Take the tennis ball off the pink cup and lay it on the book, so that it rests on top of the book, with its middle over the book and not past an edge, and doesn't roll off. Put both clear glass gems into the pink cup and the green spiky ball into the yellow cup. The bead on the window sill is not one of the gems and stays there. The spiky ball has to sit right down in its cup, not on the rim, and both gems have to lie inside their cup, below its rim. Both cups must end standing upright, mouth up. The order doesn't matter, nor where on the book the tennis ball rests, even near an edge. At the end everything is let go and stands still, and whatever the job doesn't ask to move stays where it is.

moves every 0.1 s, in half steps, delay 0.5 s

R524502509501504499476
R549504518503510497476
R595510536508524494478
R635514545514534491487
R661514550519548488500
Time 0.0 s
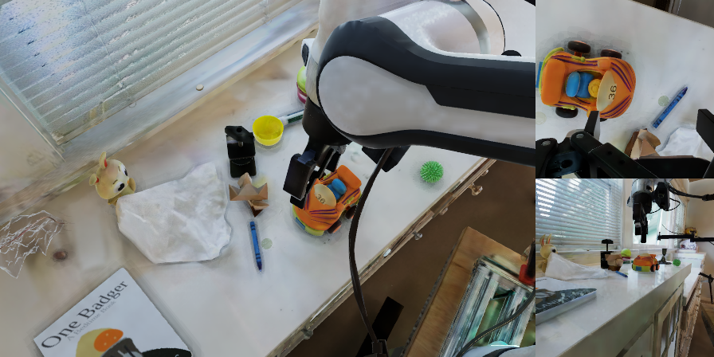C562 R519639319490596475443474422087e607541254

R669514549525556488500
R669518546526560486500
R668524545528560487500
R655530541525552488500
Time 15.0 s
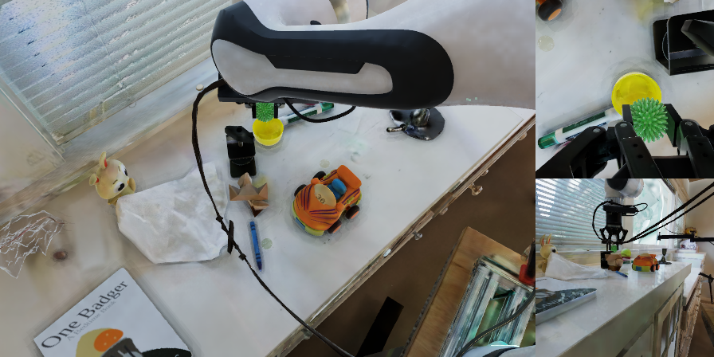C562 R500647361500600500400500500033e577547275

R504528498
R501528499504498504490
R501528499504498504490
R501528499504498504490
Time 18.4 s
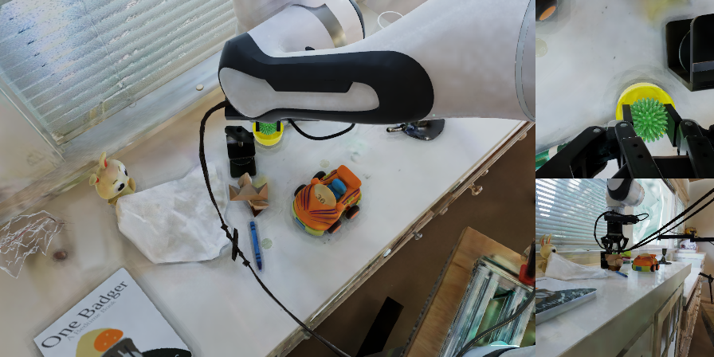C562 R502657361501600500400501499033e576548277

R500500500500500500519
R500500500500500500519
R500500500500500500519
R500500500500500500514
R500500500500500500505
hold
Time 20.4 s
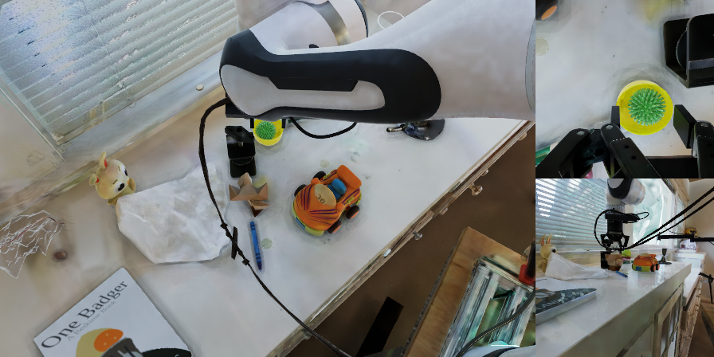C562 R502654361499600501400499498052e577547276

R566470593494430495514
R550488584494448495506
R524502557493470496500
R506508535493484496500
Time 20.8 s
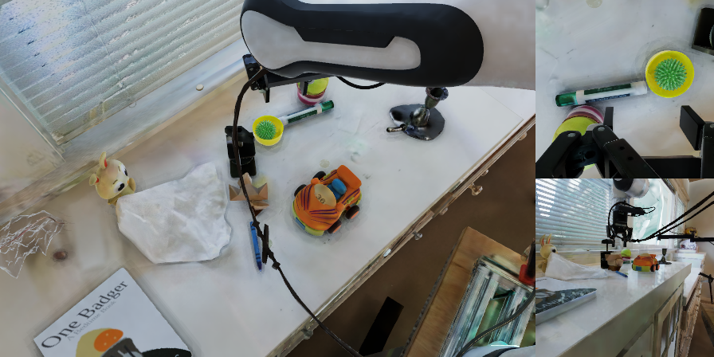C562 R511643371499600503405499469066e581546275

R495508520493492496500
R492504512494496497500
R495502509494498497500
R495500509494500497500
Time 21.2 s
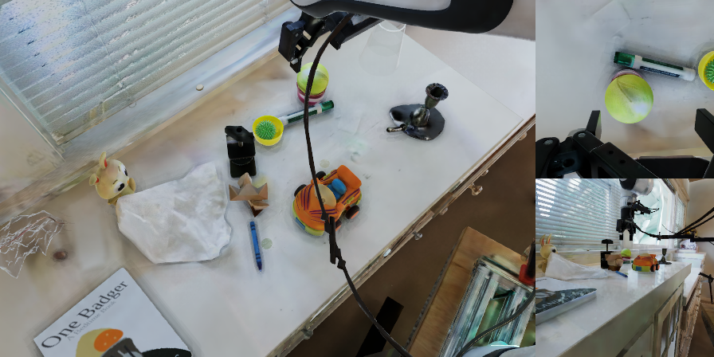C562 R523637383499600503421501439085e582547278

R495500509494500497500
R495500509494500497500
R496500507494500497500
R496500507494500497500
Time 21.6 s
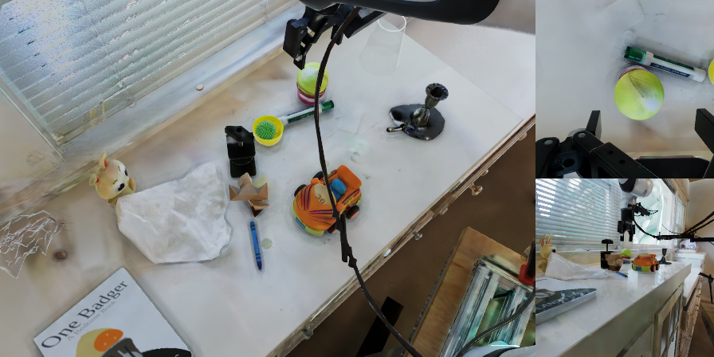C562 R524638386499600502424501435085e581547280

R496500507494502497500
R496500507494502497500
R496500507494502497500
R496500507494502497500
R496500507496502496500
R496502510
R496502510
R499502507
R500502506
R500500506
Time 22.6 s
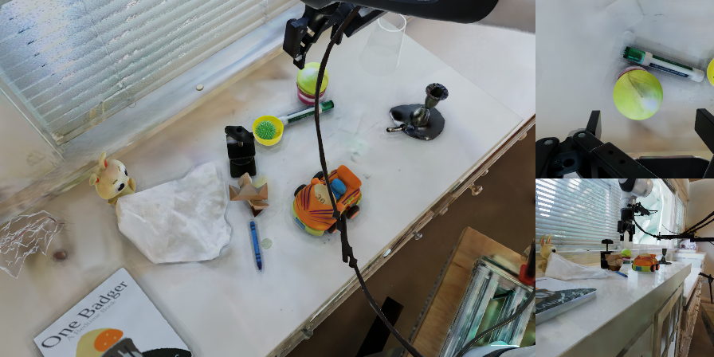C562 R523638385499600502424500434085e581548281

R499500504
R499500504
R499500504
R500502503
